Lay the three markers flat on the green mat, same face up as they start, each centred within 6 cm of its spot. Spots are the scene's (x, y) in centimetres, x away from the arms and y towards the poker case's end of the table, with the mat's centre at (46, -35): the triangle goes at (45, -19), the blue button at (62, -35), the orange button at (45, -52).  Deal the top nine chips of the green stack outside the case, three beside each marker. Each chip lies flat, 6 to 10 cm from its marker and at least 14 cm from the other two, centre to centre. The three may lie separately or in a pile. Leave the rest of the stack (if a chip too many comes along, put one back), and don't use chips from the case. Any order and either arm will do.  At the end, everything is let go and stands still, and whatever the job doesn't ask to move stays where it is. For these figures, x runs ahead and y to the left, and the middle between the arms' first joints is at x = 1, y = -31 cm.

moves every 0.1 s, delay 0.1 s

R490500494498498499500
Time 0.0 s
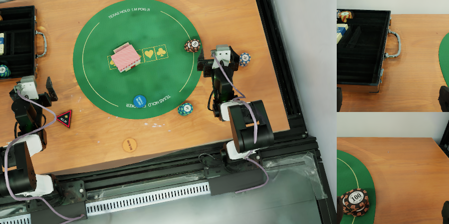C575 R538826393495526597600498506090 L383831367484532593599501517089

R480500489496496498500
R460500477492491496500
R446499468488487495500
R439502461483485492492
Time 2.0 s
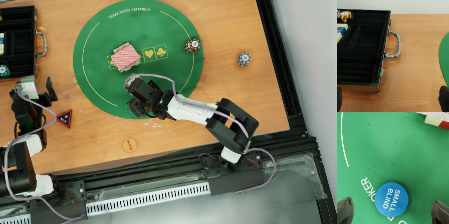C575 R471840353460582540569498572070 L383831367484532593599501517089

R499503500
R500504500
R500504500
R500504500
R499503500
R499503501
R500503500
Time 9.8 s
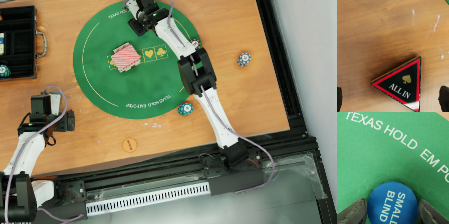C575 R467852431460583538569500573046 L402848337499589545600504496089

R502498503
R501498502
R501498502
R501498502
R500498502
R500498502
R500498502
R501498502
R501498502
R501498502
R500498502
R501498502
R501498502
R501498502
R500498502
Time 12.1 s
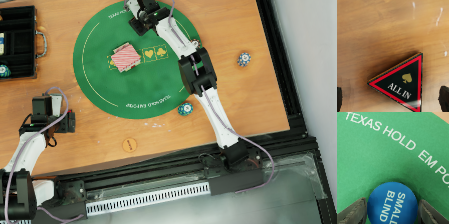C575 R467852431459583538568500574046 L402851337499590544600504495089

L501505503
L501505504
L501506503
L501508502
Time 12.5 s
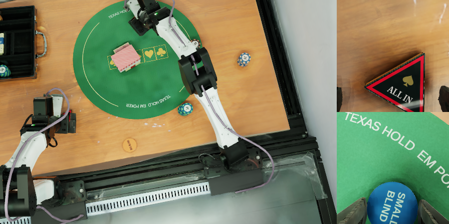C575 R467852431459582538568500574046 L402854337499590544600504495089

L501509502
L501508503
L501506504
L501507503
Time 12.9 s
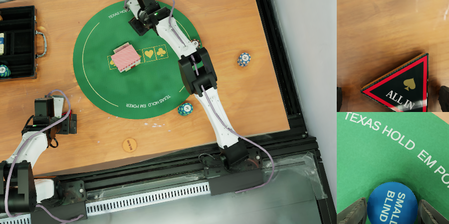C575 R467852431459583538568500574046 L402856337499590544600504494089

L501510500
L500500500500500500500
L500500500500500500500
L500500498
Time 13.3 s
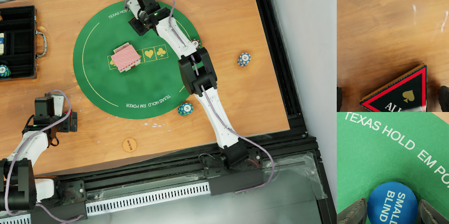C575 R467852431459583538568500574046 L403856339500588547600503494089

L500500498
R500498500500500500514 L500501498499500500460
R500496500500500500506 L500501498499500500460
R500495500500500500520 L500500498499500500474
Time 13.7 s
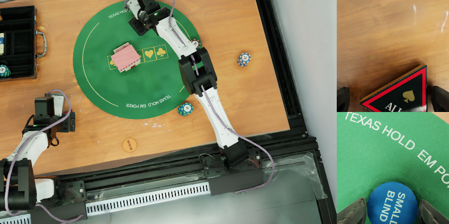C575 R467852431459583538568500574047 L403856340500588547600504494075

R500494500500500500512 L500501497499500500492
R500491500500500500511 L500501497499500500492
R500488500 L500501497499500500492
R500473500 L500486498
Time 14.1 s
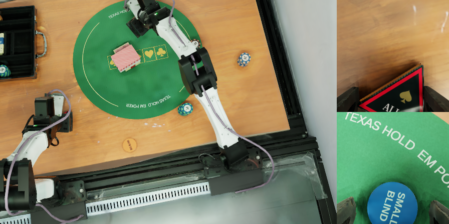C575 R467852431459583538568500574067 L403856340500588548600504494057

R500458500 L500471498
R499442496 L504463512
R499437489501498499500 L508457531500501500490
R501445471499497498500 L515469553500502500490
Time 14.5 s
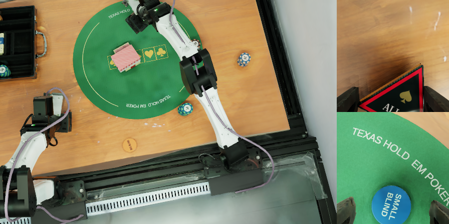C575 R467844432458582539568499574067 L404850340500588547600503493057

R499446460499496498500 L518484563498502500490
R498450445500496498500 L520495570497501500490
R492456434501494499500 L520495576498501501490
R488469424501493498500 L520491580500500501490
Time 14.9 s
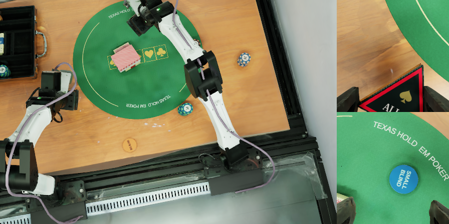C575 R470833421460585534566501575067 L410847359503590544599503487057

R487478423502494499500 L521489581501500501490
R488484425503494499500 L518493571500500500490
R491486425503496499500 L516497561
R491486427503496500500 L510506543498499500490
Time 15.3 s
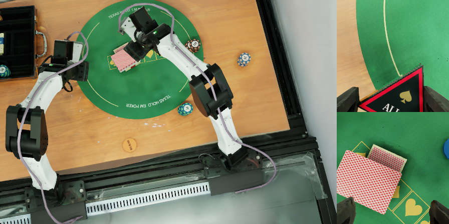C575 R468830397459587528558501581067 L417846382504589545599503484057

R491485427503497500500 L507513530
R491487426503497500500 L503516515
R492489426502497499500 L501516509
R494492425501498499500 L500508508
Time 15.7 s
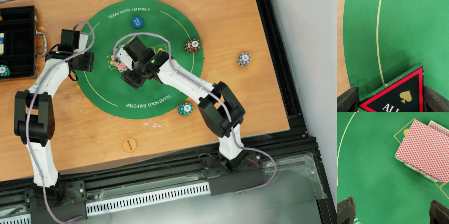C575 R466827368458588524549500587067 L420853393505591541598503482057

R495493425501499498500 L500503510503498500490
R497497424500499498500 L500500509503498500490
R498500424500500498500 L499499508503498500490
R500509426500500497500 L499499506
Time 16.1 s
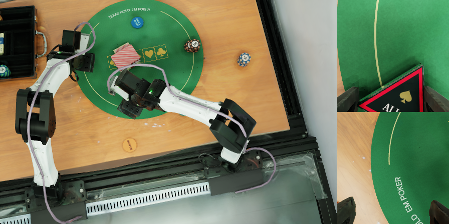C575 R464826345457588520542500591067 L420855393505591542598503482057

R501516428500501497500 L499499505
R500528441500502498500 L499499505
R499537453501504499500 L499500504
R498538475502505500500 L499500504
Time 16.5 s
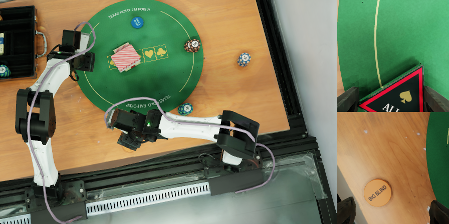C575 R464833318460590514534500594067 L420855394505590542598503482057

R496537490502506501500 L499500504
R494531500502505501500 L499500504
R495524503503505501500 L498500504
R494513503503504501500 L498500504
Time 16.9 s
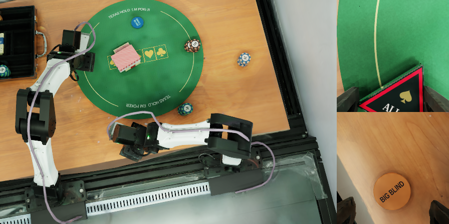C575 R465844312461591514535501594067 L420855394505590543598503482057

R495507503503504501500 L499499503
R498504502502503500500 L499499503
R500505502502503499500 L499499503
R502506501502503498500 L499499503
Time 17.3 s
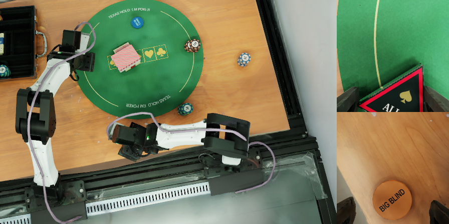C575 R463845313458590515535501593067 L420855394505590543598503482057

R503506501502503498500 L499499503
R503506501502503497500 L498499503
R503506501502503497500 L499499503
R503505501502503497500 L499499502
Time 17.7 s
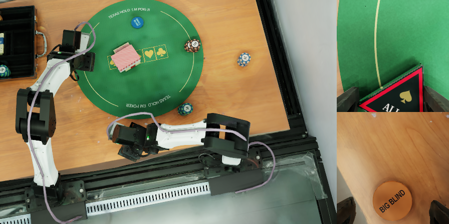C575 R463845313458589515536501593067 L420855394505590543598503483057

R503505501502503497500 L499499502
R503506501502503497500 L499499502
R503506501502503497500 L499499502
R503505501502503497500 L499499502
R503505501502503497500 L499499502
R502505501502503497500
R503506501502503497500
R503505501502502497500
R503505501502502497500 L500499501
R503506501502502497500 L499499501
R503506501502502497500 L500499501
R503505501502502497500
R503505501502502497500
R503506501502502497500
R503505501502502497500
R503505501502502497500
R503508501502502497500
R503511500502502497500
R503514500502502497500
